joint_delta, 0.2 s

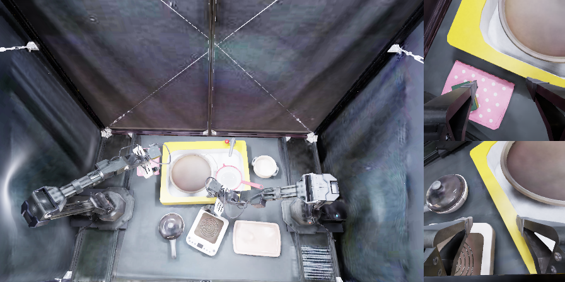R joints -4 7 36 15 -4 11, 24 12 80, 6 75 -65, 89 -34 -31, 60. L joints 45 -30 54 1 33 17, 204 264 128, 39 -37 -84, -86 -48 -18, 60. Camera -226 2 1241, 45 -1 -90, 2 -100 2

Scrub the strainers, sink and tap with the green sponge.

L658511501355521657500
